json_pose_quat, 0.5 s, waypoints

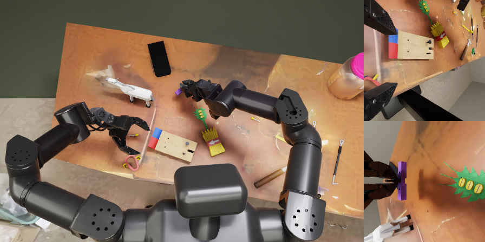R 603 33 95, 54 47 -70, -65 76 0, 9. L 331 195 110, -24 -66 -71, -94 34 0, 99. Camera 13 58 1315, 32 -1 -95, -1 -100 1
{"right": {"position": [0.603, 0.033, 0.095], "rotation": [0.360, -0.322, 0.865, 0.135], "gripper": 0.009}, "left": {"position": [0.331, 0.195, 0.110], "rotation": [0.310, 0.530, -0.758, 0.218], "gripper": 0.099}}

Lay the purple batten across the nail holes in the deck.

{"right": {"position": [0.414, 0.092, 0.089], "rotation": [0.329, -0.478, 0.789, 0.200], "gripper": 0.000}, "left": {"rotation": [0.310, 0.530, -0.759, 0.218], "gripper": 0.100}}
